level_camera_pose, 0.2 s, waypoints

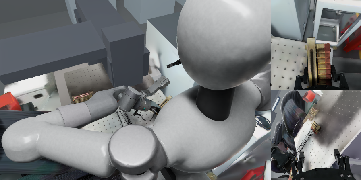R 195 675 754, -93 27 -26, 1 71 70, 70. L 128 735 504, 60 72 34, 59 -12 -80, 53. Camera 816, 0 76 65, 100 0 0
R549669439407527474501571570070 L532684376560572534559488420053

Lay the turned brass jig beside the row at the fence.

R549669438407527474501571570070 L532677372573556538555485418012
